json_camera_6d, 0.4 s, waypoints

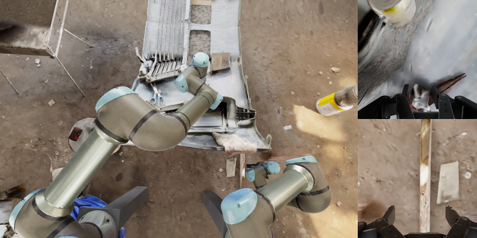R 576 363 1461, 0 21 98, -100 -6 1, 87. L 106 -148 1145, 2 39 92, -67 -68 30, 43. Camera 1715, 0 -21 -98
{"right": {"position": [0.576, 0.363, 1.461], "rotation": [-0.065, 0.975, -0.215, -0.998, -0.065, 0.010], "gripper": 0.087}, "left": {"position": [0.106, -0.148, 1.145], "rotation": [-0.739, 0.626, -0.247, -0.673, -0.678, 0.296], "gripper": 0.043}}

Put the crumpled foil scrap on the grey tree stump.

{"right": {"position": [0.576, 0.363, 1.461], "rotation": [-0.065, 0.974, -0.215, -0.998, -0.065, 0.009], "gripper": 0.088}, "left": {"position": [0.107, -0.148, 1.145], "rotation": [-0.738, 0.627, -0.248, -0.674, -0.677, 0.296], "gripper": 0.039}}
